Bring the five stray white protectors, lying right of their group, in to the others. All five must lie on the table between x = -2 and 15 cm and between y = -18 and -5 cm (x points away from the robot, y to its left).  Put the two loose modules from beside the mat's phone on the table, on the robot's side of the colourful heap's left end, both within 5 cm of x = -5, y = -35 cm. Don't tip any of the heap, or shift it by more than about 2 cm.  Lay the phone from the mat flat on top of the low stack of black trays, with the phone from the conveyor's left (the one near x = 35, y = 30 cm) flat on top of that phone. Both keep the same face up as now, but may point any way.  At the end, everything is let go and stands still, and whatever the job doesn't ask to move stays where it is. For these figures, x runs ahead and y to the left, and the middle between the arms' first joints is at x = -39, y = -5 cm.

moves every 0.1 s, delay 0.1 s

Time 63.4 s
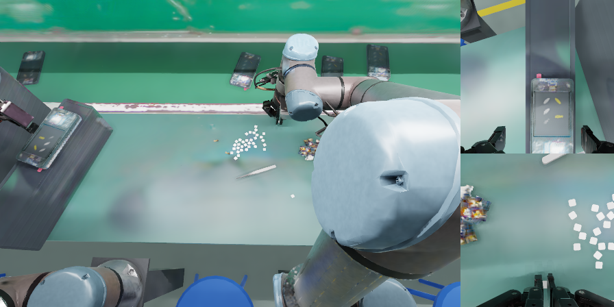C565 R539685366500600500401500512008 L375627326500600500405499532088

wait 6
R486505495500492500492
R461512485500475500492
R448516479500467500492
R454514480500471500492
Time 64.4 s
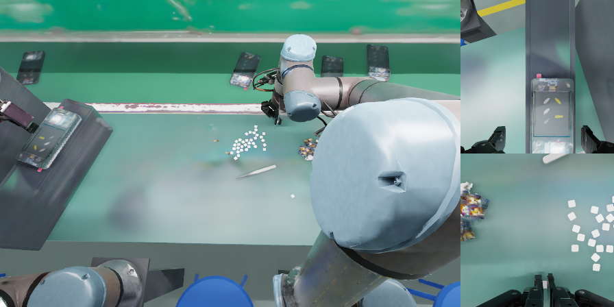C565 R537686365500600500400500505008 L375627326500600500405499532088

R467510485500479500492
R481506490500488500492
R490503494500494500492
R495502497500497500492
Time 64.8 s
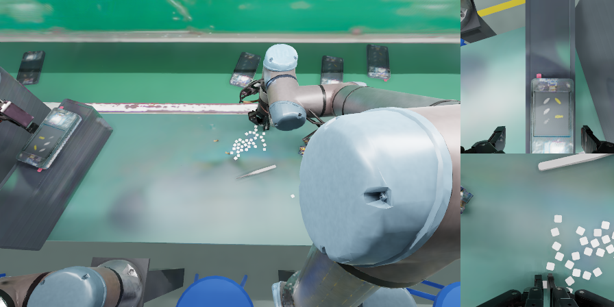C565 R528688362500600500401500485008 L375627326500600500405499532088

R498501498
R499501498
hold
hold
